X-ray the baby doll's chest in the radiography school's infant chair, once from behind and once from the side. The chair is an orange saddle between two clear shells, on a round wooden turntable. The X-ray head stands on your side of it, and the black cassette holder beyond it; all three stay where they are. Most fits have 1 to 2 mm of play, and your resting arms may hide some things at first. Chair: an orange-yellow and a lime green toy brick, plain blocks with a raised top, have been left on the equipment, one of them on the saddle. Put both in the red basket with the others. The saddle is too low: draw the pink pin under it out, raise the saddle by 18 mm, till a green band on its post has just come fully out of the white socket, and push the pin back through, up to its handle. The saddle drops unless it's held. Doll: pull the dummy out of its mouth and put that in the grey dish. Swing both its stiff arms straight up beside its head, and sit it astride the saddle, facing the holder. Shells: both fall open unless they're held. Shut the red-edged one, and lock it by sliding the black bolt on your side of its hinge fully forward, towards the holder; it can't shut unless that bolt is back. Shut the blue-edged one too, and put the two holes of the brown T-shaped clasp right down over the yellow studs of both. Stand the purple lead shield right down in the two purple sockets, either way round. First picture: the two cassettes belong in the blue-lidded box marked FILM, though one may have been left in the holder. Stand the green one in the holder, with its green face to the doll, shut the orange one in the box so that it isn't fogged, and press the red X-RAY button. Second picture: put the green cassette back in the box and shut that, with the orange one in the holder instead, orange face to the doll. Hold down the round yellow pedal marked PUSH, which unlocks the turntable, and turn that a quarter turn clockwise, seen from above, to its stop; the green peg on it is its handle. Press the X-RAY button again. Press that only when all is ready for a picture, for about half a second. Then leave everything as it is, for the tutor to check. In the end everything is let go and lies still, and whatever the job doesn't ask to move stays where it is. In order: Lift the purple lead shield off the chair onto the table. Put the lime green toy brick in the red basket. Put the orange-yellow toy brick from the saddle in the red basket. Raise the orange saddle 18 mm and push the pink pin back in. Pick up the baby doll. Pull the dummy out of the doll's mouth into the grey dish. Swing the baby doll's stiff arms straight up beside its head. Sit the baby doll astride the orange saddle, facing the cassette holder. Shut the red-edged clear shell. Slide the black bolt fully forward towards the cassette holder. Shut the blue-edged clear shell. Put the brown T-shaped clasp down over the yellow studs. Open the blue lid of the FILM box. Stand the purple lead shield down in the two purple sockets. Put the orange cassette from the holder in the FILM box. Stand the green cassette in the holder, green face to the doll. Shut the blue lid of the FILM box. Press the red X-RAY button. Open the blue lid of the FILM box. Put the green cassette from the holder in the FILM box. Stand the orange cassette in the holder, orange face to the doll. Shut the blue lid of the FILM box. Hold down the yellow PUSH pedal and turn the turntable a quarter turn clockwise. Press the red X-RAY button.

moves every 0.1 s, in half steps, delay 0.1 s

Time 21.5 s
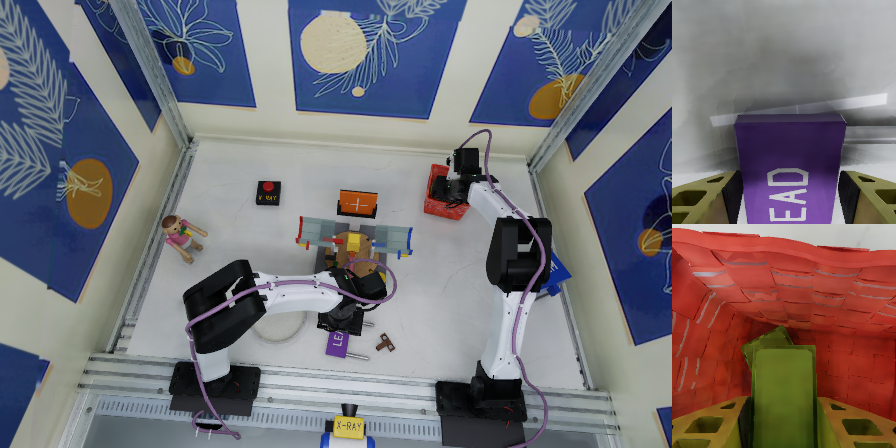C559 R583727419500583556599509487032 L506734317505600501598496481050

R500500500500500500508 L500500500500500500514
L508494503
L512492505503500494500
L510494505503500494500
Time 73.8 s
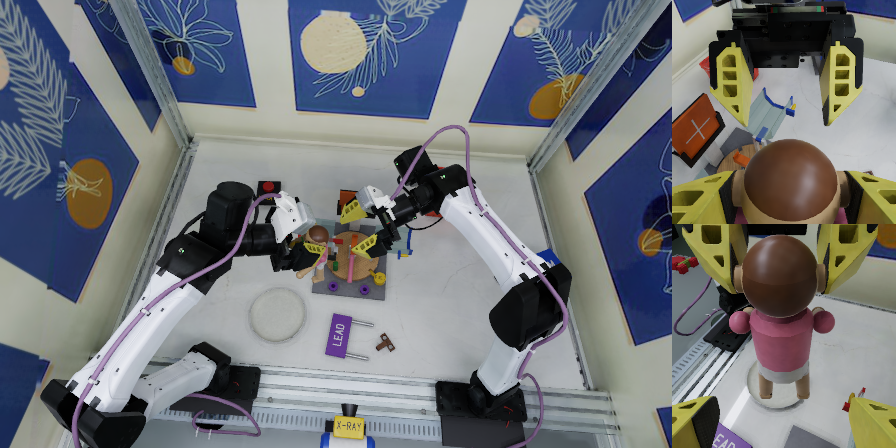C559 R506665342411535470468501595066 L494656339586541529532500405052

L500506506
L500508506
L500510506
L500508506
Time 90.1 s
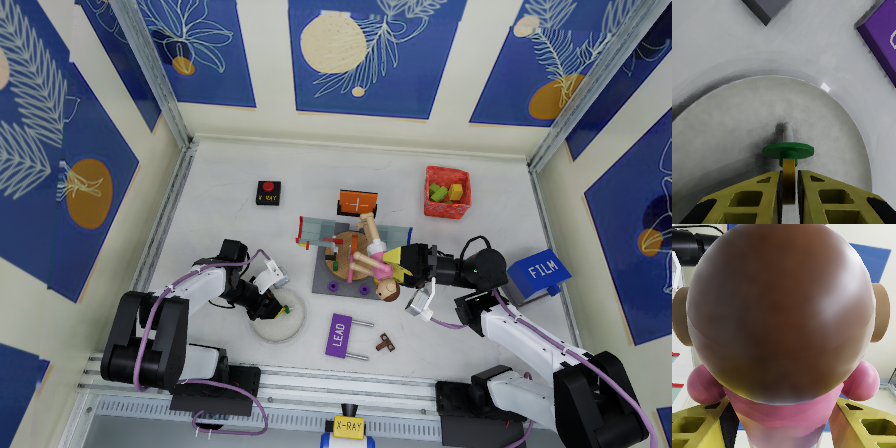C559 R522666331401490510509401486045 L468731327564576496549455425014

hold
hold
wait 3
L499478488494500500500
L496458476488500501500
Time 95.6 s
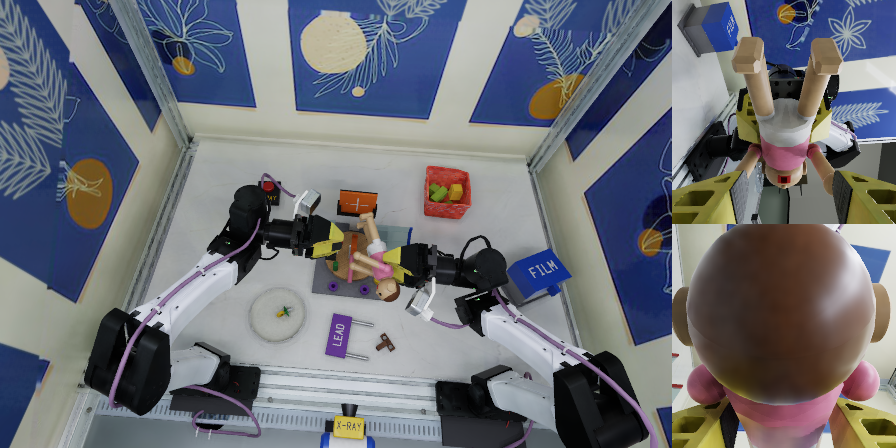C559 R522666331401490509509401486045 L505663339599505490504401486044

L530500504502494496500
L529504506500492498500
L532508501
L522506502
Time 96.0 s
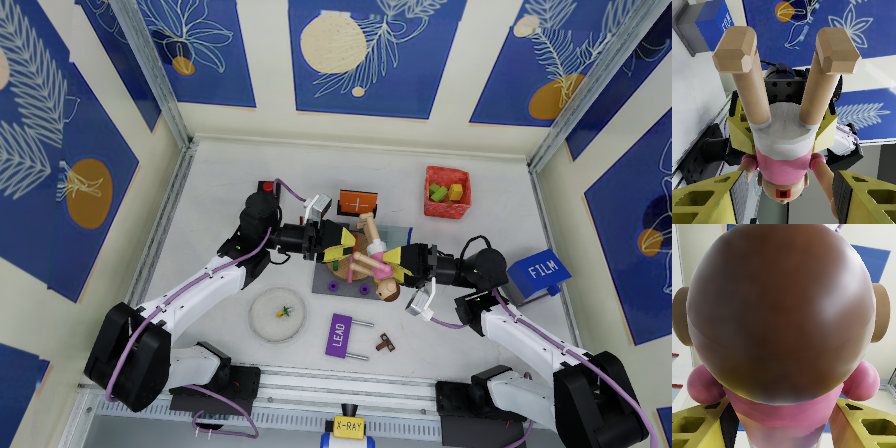C559 R522666331401490509509401486045 L512663337599504490503401487044

L519504506500496498500
L517502507
L518502505
L518498505
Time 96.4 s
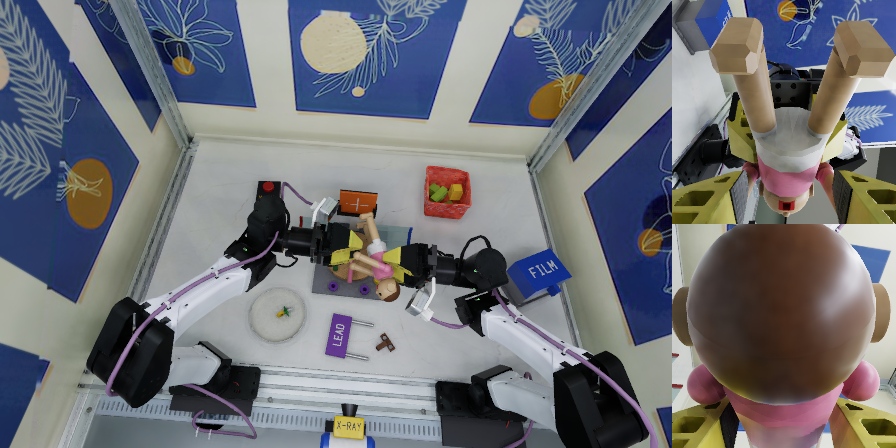C559 R522666331401490509509401486045 L515665336599505490504401488044

L518496505
L518494505
L514494503
L510492503
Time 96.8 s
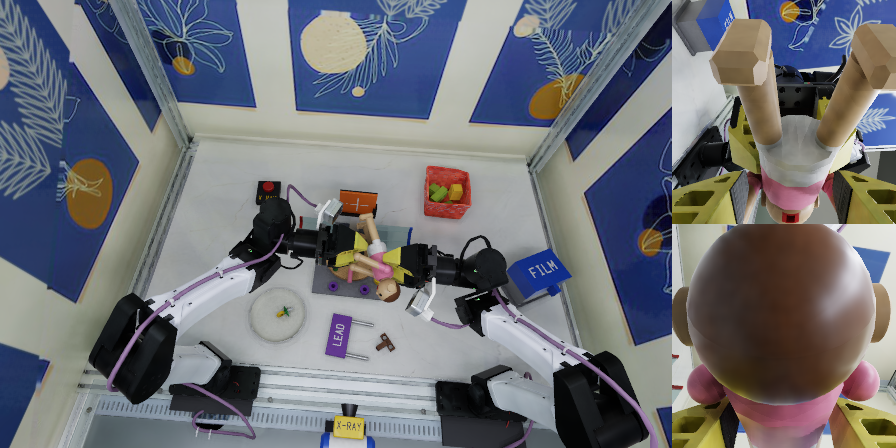C559 R522666331401490509509401486045 L517666336599505491504401488044

L506490503
L506490502
L504490502
L504490502
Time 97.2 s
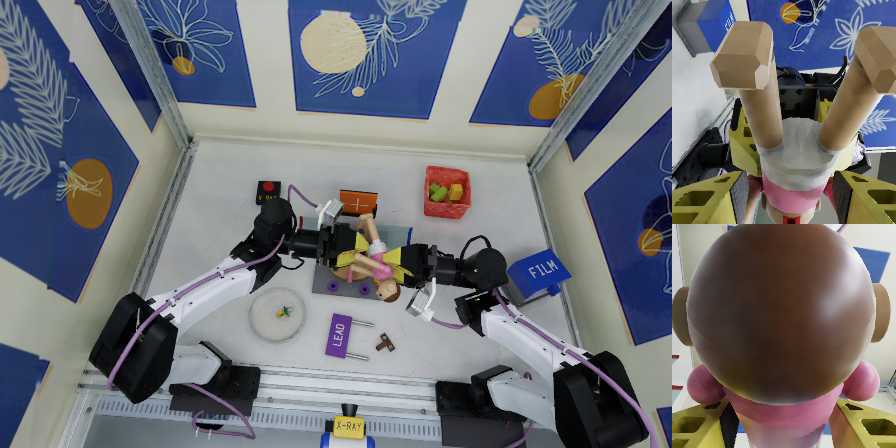C559 R522666331401490508509401486045 L518666336599505491504401488044

L504490502
L502492502
L502492502
L500492502
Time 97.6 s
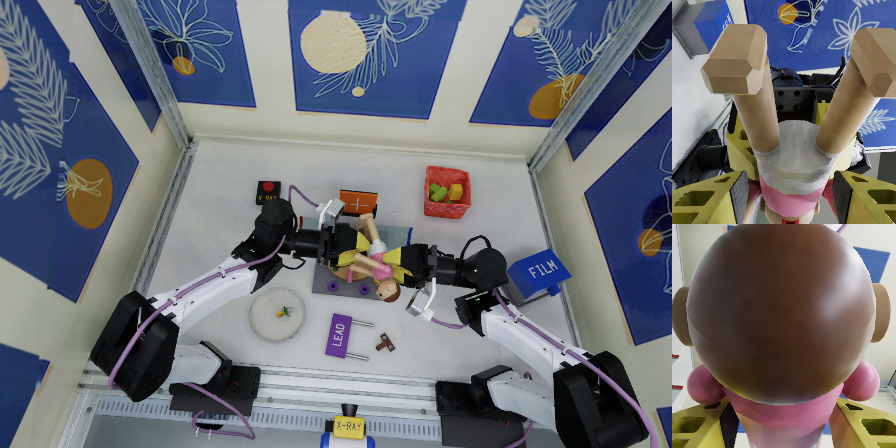C559 R522666331401490509509401486045 L518665336600504492503401488044

L500494502
L500494500
L500494500
L500494500
L500494500
L500494500
hold
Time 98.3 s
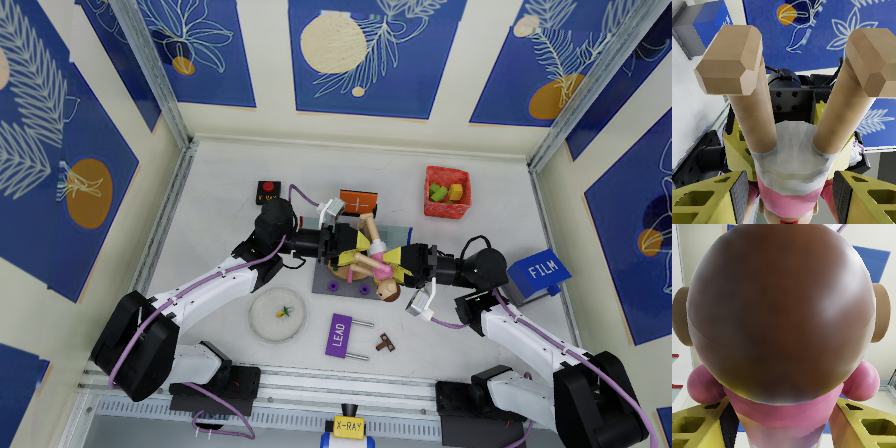C559 R522666331401490509509401486045 L518665336600504492503401487044

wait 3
L496500494
L493502491500502500500
L491502485
L488502481
L486504477
L484504473502502498500
L483510469
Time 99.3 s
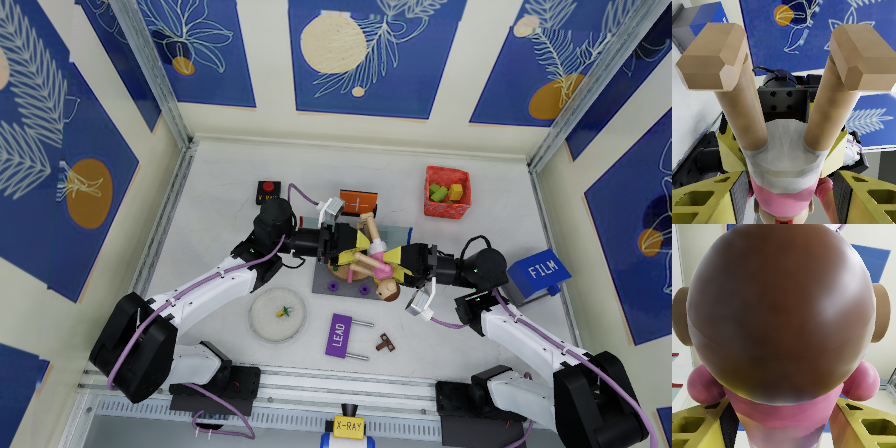C559 R522666331401490509509401486045 L518664336600503492502401486044

L483514467498500500500
L485514465
L487514465
L489516465
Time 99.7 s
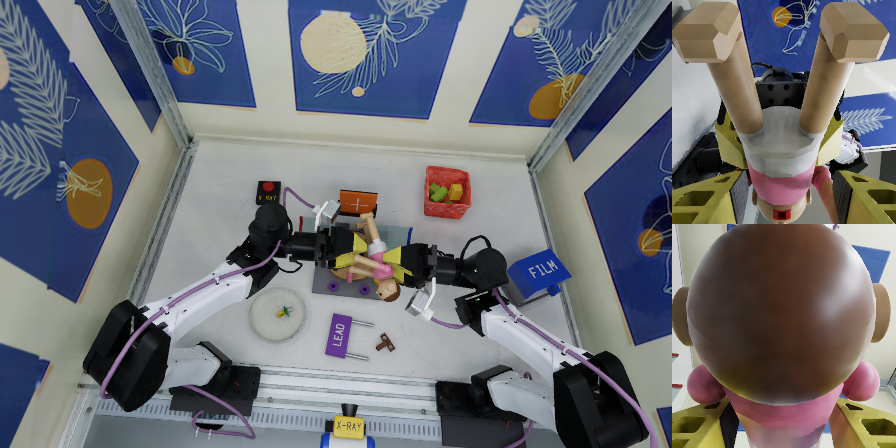C559 R522666331401490509509401486045 L517663334600503494502401485044

L491516461
L491516459496504500500
L490516457
L493516458
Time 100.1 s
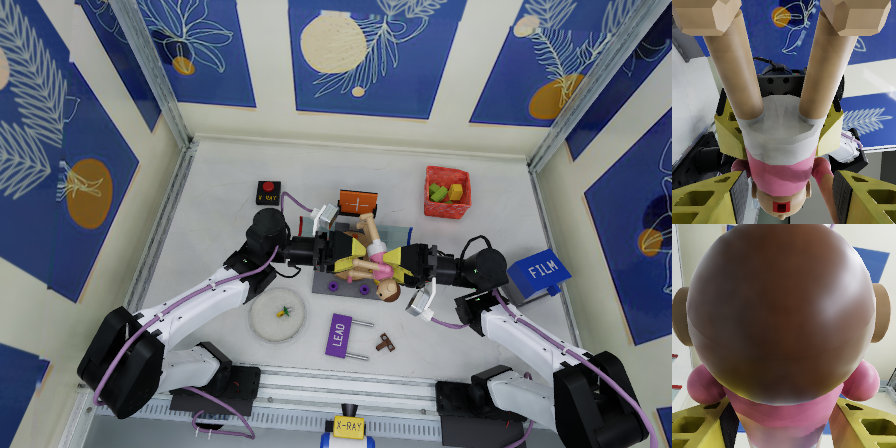C559 R522666331401490509509401485045 L516664332600502495501401485044

L495516460498504500500
L495516460
L495516458
L495516460498502500500
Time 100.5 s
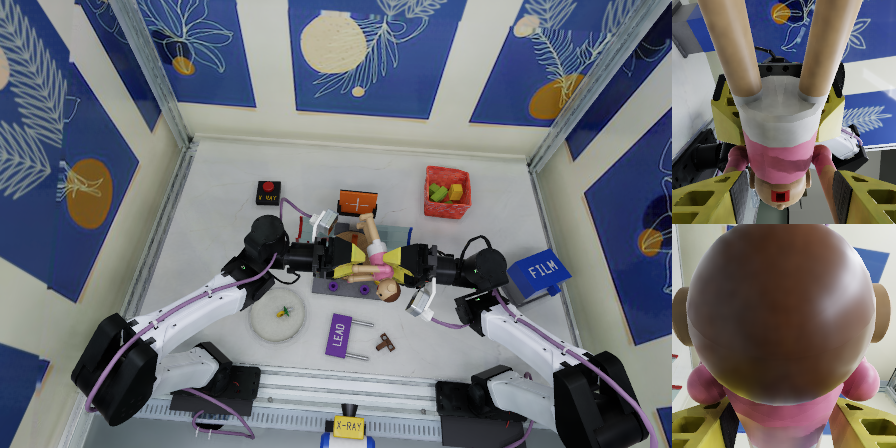C559 R522666331401490508509401485045 L516664329600502495501401485044

L495516464
L497516464
L497516466
L497516466498500502500
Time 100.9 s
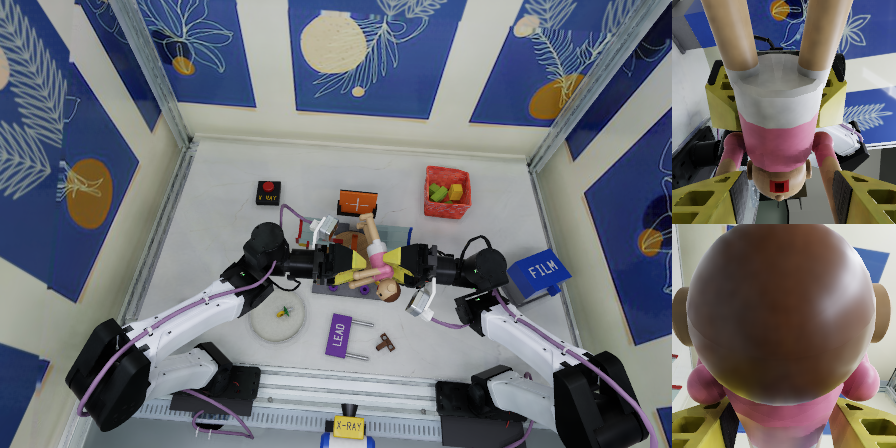C559 R522666331401490508509401485045 L516664326600502496501401485044

L497516466
L495518468
L497520468
L499522464496502502500
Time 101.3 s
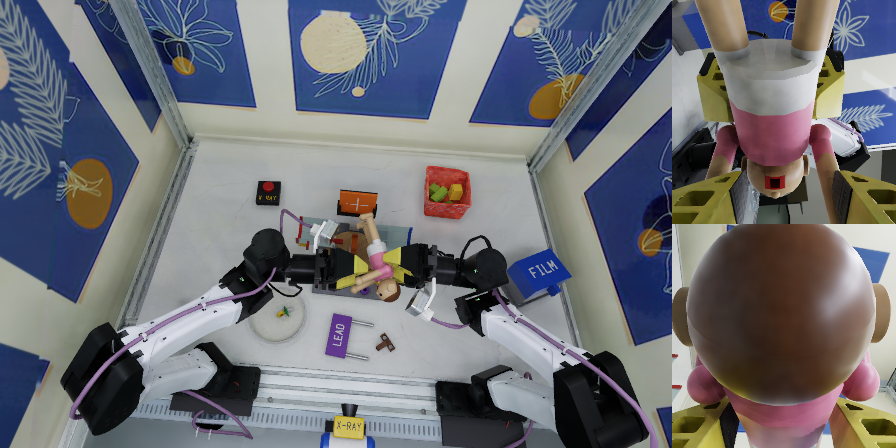C559 R522666331401490509509401485045 L517664324600501498501401484044

L501522460
L501524460496504502500
L499522464496504502500
L499522464496506502500
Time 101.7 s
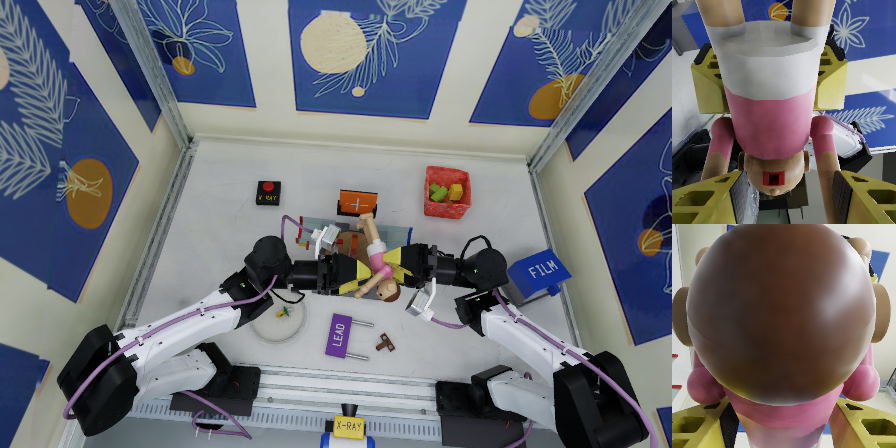C559 R522666331401490509509401485045 L518664321600501500501401484044

L501522462496506502500
L503522460496506502500
L503522460496506502500
L501522462496506502500
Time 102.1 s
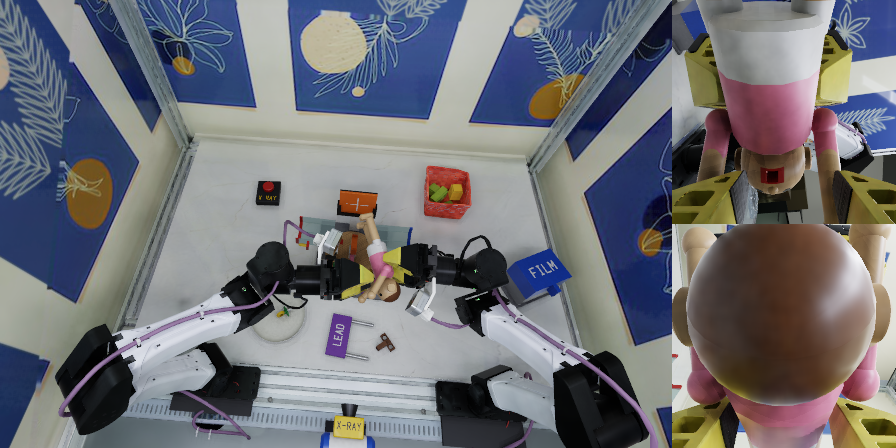C559 R522666331401490509509401485045 L520665319600501501501401485044

L501524466496506504500
L504524470496504504500
L506526469496502504500
L508528469496502504500
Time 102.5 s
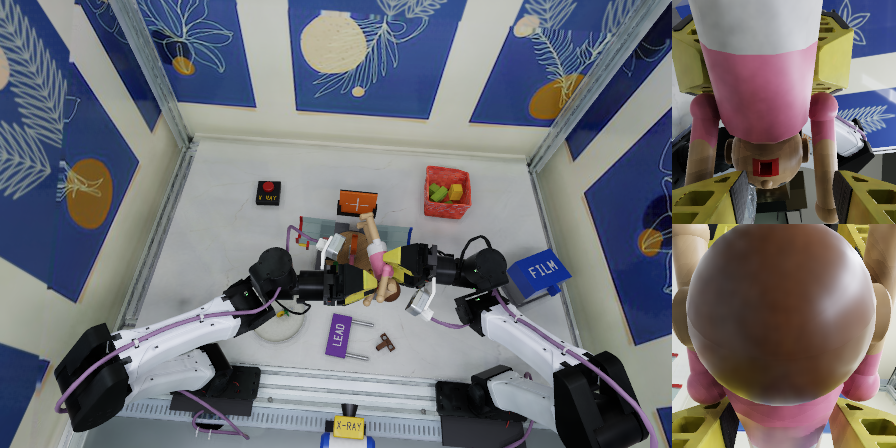C559 R522666331401490509509401486045 L521664316600500501501401485044

L506528471497504506500
L508528469497506506500
L511528469497508506500
L513528467497508506500
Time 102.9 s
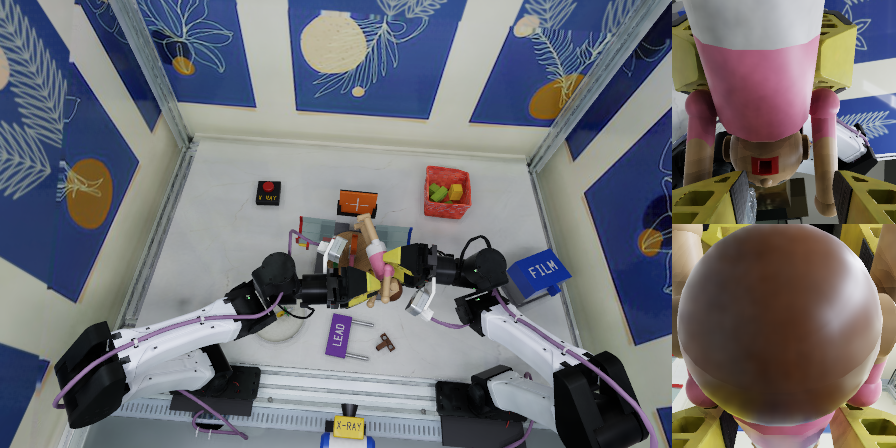C559 R522666331401490509509401486045 L522665316600501504501401485044

L500500500500500500500
L500500500
hold
hold
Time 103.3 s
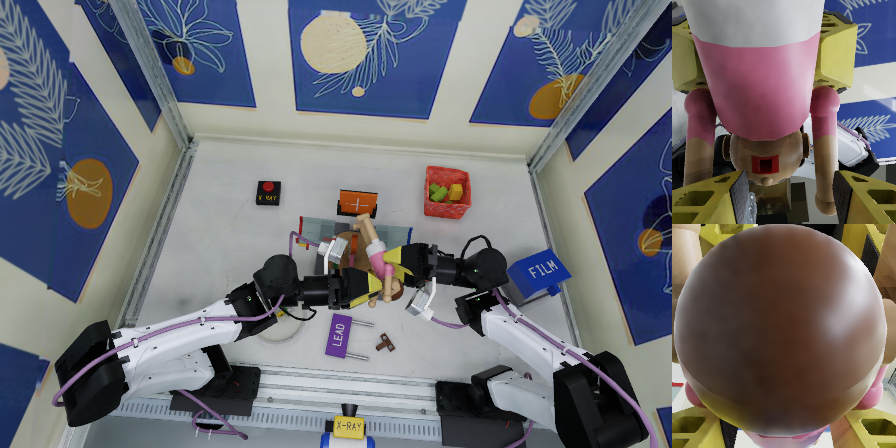C559 R522666332401490510509401486045 L523665316600501507502401485044

hold
L496506496500500500500
L490510495500498500500
L488512495500496500500
L484516495500494500500
L479520494500492502500
R500500494 L477526492500492502500
R499502490 L482526495500492502500
R499502490 L486528503500490504500
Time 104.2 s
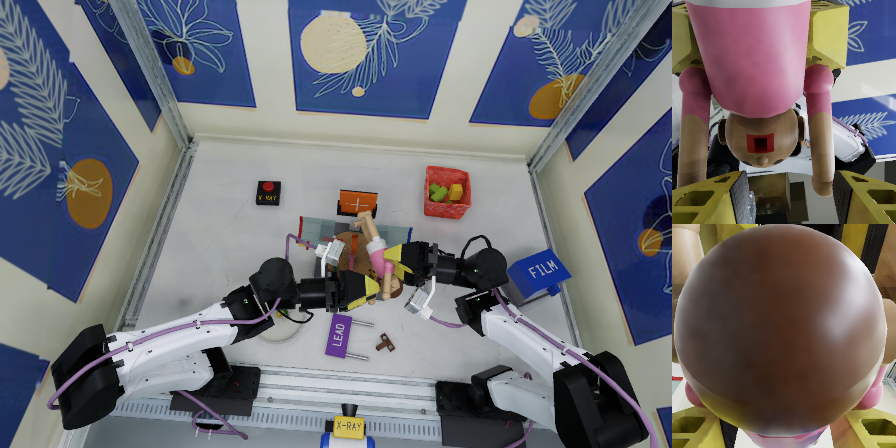C559 R522666333401489512509401486044 L522664314600499507500401484044

R499502490 L488524505500490504500
R499502490 L488520505500492502500
R499502488 L488520505500492502500
R499502490 L488520505500492502500
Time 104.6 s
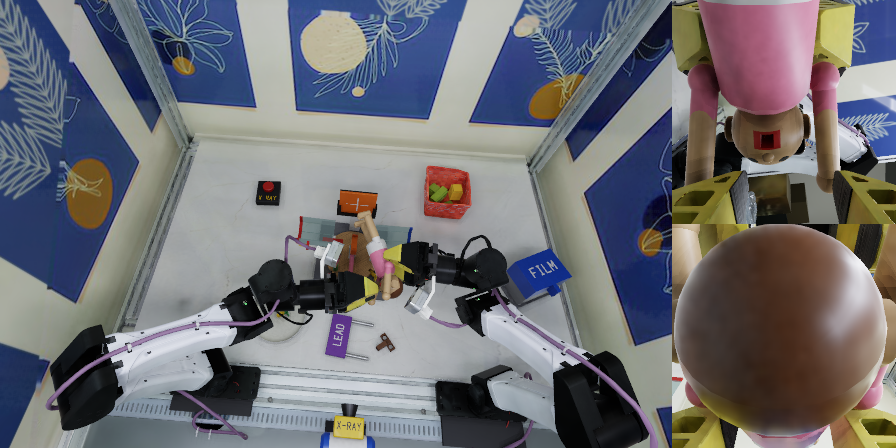C559 R522666333401489512509401486044 L521666314600500507501401485044

R499500492 L490514505500494502500
R500500496 L496508504
L498504502
hold
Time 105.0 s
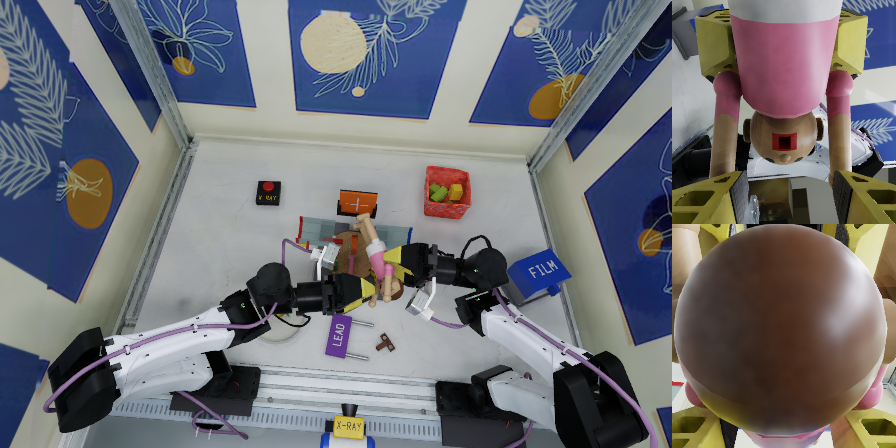C559 R522666332401490510509401486044 L520667315599501510502401485044

hold
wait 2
L506502496
L509502493502498502500
L515504491
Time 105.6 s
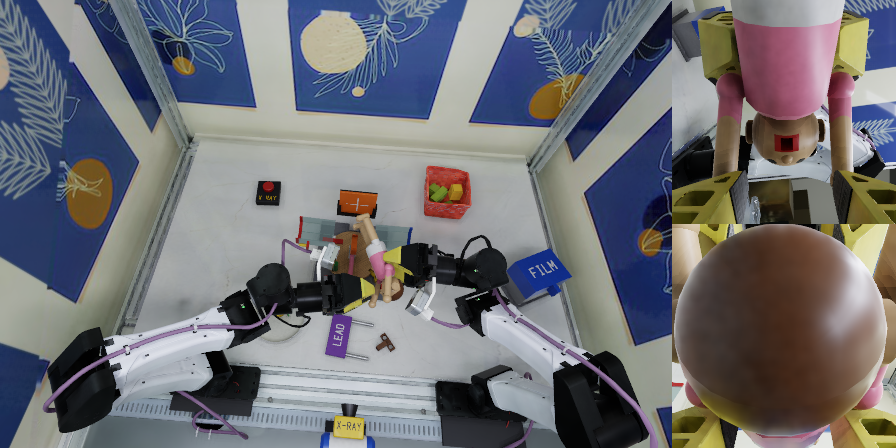C559 R522666332401490509509401486044 L520668315599501511503401485044

L517506493
L520506494498496504500
L522506494
R500498504 L524508494
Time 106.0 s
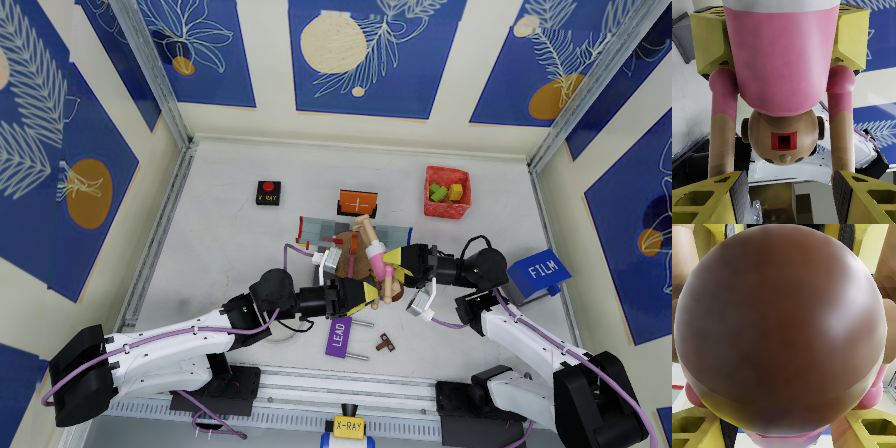C559 R522666331401490508509401486044 L521668313599501513503401483044

R500498504 L526508496
R500498504 L528508498498500506500
R500498504 L530508498497498506500
R500498504 L532508499497498508500
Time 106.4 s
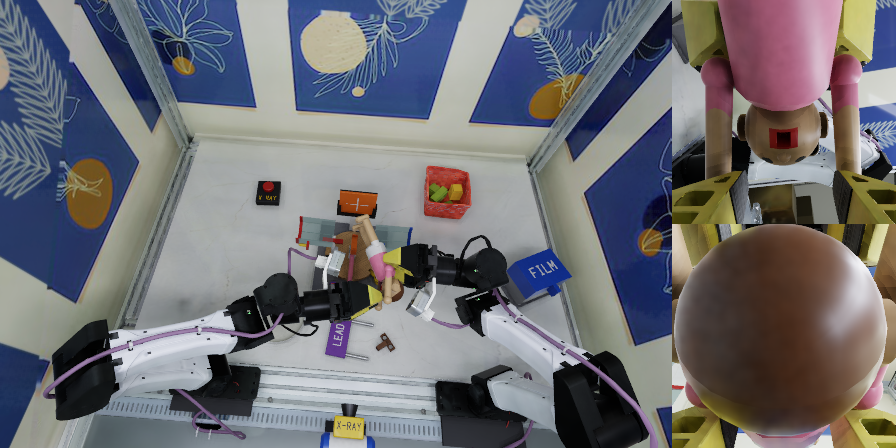C559 R522666331401490508509401486044 L523668312599501514503401483044

R500498504 L532506499497498508500
R500498504 L532506501497500508500
R500498504 L532506501497500508500
L532506501497500508500
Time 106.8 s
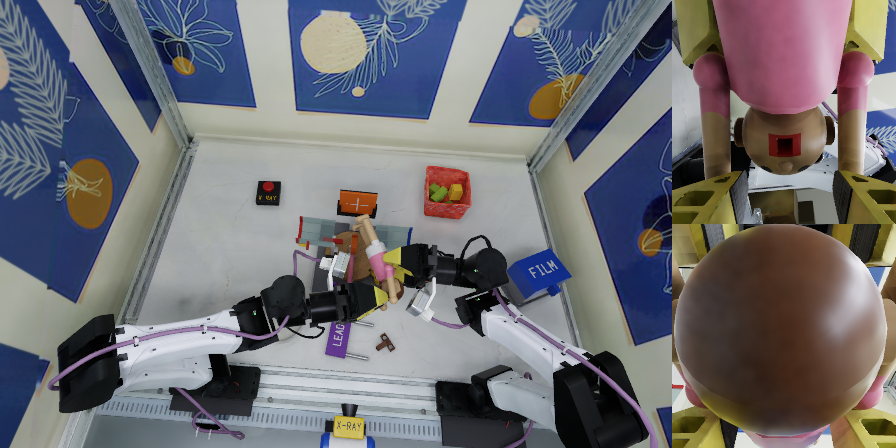C559 R522666331401490509509401486044 L526668312599502516505401484044

L532506501497500508500
L528506500498502506500
L524506498498502506500
L520506496498504506500
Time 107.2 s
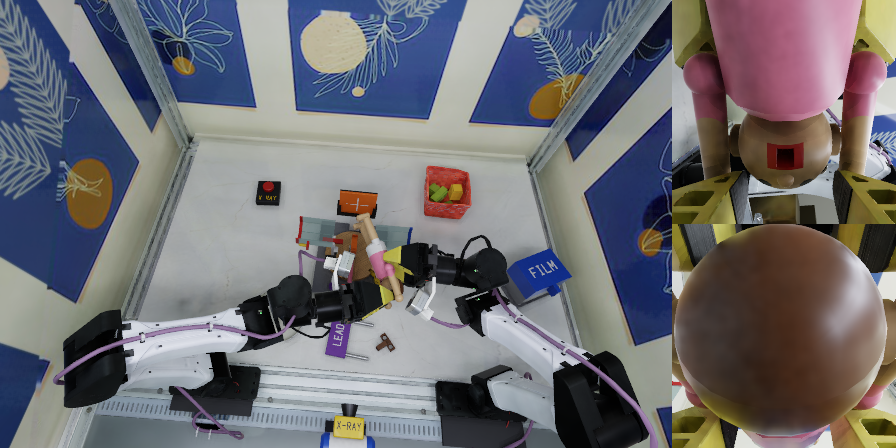C559 R522666332401490510509401486044 L528668312598503518506401484044

L518506497498504506500
L518506497498504506500
L518506497498506506500
L516506495498504504500
